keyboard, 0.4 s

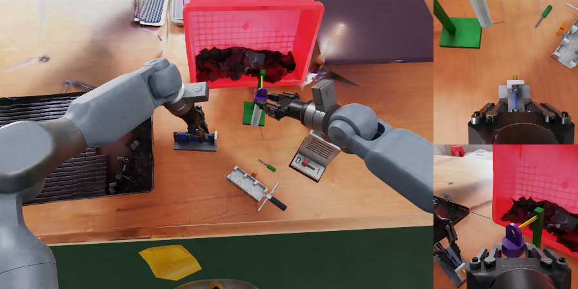R 137 723 491, -56 56 61, 77 9 63, 37. L -24 847 435, 34 94 -2, -5 0 -100, 23. Camera 901, 1 90 43, 100 -1 0

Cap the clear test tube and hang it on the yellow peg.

R> d1 f3 w17 i1 x37 L> x1
